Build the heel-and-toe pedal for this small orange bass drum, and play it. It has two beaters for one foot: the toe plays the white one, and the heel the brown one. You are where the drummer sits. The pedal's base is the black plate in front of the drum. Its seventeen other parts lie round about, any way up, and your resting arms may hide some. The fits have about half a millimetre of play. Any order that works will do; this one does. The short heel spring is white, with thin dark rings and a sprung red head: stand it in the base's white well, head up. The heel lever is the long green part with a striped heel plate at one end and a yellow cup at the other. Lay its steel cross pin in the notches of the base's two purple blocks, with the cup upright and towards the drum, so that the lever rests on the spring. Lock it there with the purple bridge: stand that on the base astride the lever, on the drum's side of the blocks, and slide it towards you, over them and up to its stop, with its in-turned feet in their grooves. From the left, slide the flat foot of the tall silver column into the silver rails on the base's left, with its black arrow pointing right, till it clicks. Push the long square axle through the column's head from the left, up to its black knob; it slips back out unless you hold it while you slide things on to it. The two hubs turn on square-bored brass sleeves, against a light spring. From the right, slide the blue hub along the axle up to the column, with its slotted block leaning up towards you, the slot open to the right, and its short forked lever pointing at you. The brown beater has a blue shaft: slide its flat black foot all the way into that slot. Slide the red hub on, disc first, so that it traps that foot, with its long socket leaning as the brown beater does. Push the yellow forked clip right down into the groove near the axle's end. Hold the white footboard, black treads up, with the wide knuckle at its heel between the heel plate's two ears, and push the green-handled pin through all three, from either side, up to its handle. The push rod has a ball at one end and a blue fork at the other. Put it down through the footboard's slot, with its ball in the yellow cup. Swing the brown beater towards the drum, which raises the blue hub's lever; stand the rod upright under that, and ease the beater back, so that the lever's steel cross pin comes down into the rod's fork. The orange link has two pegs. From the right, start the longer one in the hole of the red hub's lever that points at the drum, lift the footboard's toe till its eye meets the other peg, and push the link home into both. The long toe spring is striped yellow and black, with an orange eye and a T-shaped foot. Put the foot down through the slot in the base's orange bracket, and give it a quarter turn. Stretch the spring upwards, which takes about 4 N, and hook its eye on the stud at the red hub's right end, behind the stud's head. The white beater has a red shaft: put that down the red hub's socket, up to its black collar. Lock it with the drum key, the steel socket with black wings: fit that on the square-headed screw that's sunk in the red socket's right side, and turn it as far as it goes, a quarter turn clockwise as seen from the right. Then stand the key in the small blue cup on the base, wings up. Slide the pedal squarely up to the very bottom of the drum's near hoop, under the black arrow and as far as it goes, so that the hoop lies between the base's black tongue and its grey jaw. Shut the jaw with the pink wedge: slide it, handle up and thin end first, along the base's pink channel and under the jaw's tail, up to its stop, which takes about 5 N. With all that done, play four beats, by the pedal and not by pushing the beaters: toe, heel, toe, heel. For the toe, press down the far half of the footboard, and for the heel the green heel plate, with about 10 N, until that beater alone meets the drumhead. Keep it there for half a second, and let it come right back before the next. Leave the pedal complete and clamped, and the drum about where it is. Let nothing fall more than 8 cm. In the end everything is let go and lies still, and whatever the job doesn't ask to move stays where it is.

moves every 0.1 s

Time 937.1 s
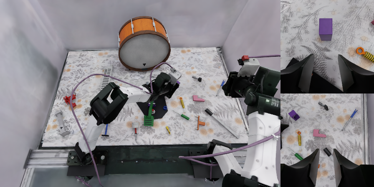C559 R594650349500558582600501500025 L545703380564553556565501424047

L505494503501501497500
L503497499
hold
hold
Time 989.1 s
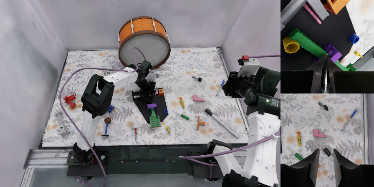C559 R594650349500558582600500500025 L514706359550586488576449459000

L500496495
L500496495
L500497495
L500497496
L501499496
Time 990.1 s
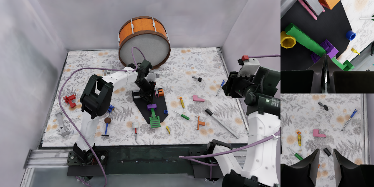C559 R594650349500558582600500500025 L514703356551585484575448461000

L500504502
L500505511504499500500
L499506518506498500500
L499506518506498499500
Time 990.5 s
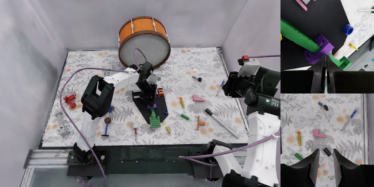C559 R594650349500558582600500500025 L515703353550584480575447460000

L499505517506498500500
L498505515505498500500
L497506511504498501500
L498505506
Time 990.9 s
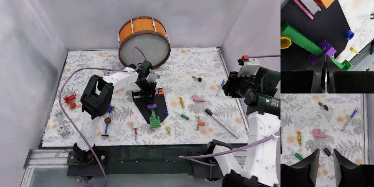C559 R594650349500558582600500500025 L515703356551584485575447460000

L498505502
L498504498
L498504497
L498503496
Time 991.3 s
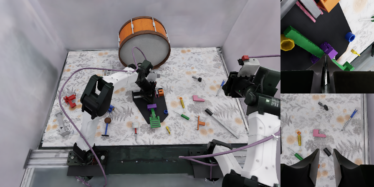C559 R594650349500558582600500500025 L515704358551585487575448459000

L498503496
L497499499
L497496502498500499500
L493489504
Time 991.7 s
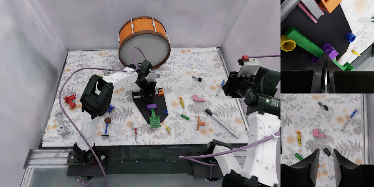C559 R594650349500558582600500500025 L515704358551585487575448459000

L490482505
L484476507499500500500
L481469510
L473469513503499499500
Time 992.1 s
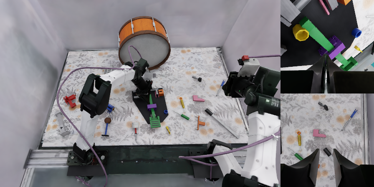C559 R594650349500558582600500500025 L509703359549586485578449464000

L465470515504497500500
L462470514505496500500
L459469511506496501540
L457472507506496503540
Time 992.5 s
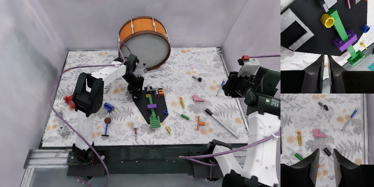C559 R594650349500558582600500500025 L497700364547587489582452469023

L455476505505496504534
L467479503504498503500
L465481501504497503500
L463481499504497503500
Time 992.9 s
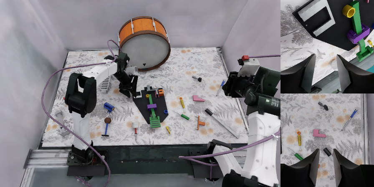C559 R594650349500558582600500500025 L485698366544590492586456473041

L456480498504496504500
L466478501505497502500
L465478499505497503500
L464481495504497503500
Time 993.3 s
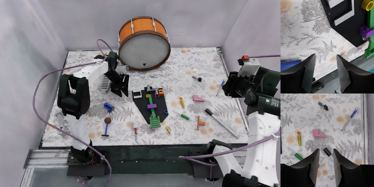C559 R594650349500558582600500500025 L474697366541591495589459479041

L458482491503496504500
L466482494503497503500
L465481492503497504500
L465482489503498504500
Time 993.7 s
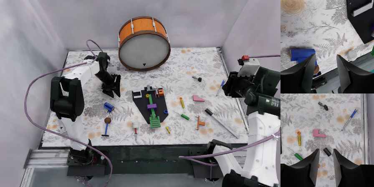C559 R594650349500558582600500500025 L462695365537593497592463484041

L459483485502497505500
L466483488502497504500
L467483487502497504500
L467485482501497504500
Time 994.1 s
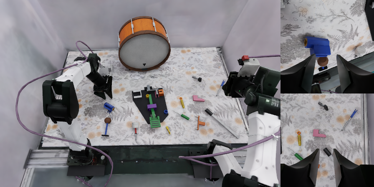C559 R594650349500558582600500500025 L452694362534594499594466490041

L461485477500496505500
L468485482501497504500
L469484481501497504500
L470486477500498504500
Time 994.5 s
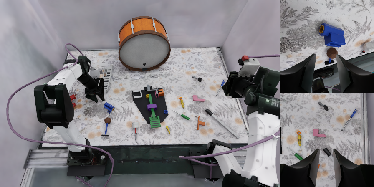C559 R594650349500558582600500500025 L441693356529596499596471497041

L465486471499496505500
L472486476499497504500
L471488478499496505500
L469491478498496505500
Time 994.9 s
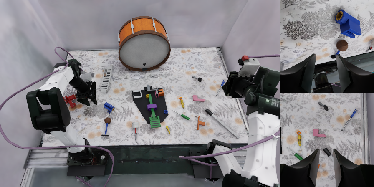C559 R594650349500558582600500500025 L432692351526597499596474503041

L463494473496494506500
L458496475495492507500
L457498477494492507500
L457500480493492507500
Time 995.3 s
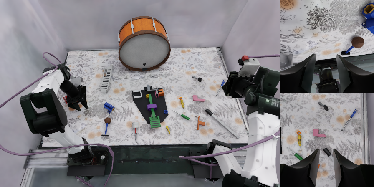C559 R594650349500558582600500500025 L418693345520598496597481517041

L469500484495495506500
L470502482493494505500
L469504480492494504500
L463506476490491505500
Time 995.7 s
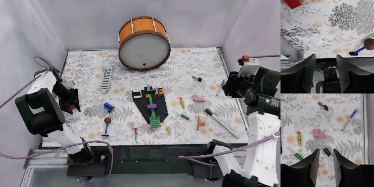C559 R594650349500558582600500500025 L408695341516598493595486527041

L471504479491494504500
L472503477491494503500
L474501477491495503500
L472502475491494502500
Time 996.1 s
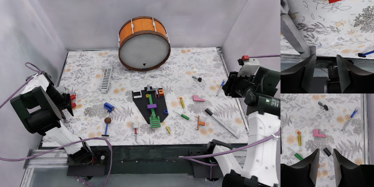C559 R594650349500558582600500500025 L398698335514598486593492537041

L477500478492495502500
L482498481493497502500
L486496484494498502500
L487496485495498501500
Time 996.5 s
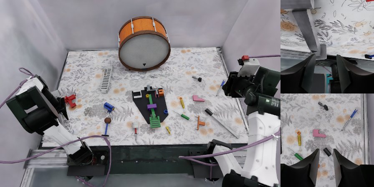C559 R594650349500558582600500500025 L393700330513598482590496543041

L489496485495498500500
L491495487496499500500
L492495489496500500500
L495494492497500500500
